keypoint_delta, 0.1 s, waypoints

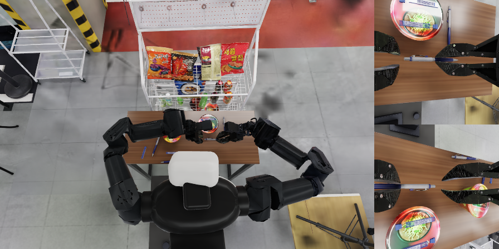R 176 1254 376, -60 80 -1, -2 0 100, 8. L 74 1228 372, 41 91 1, 2 0 -100, 17. Camera 1354, -1 94 35, 100 1 0

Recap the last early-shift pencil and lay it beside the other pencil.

R518487499521510576541510555 L386498469500499494500499506
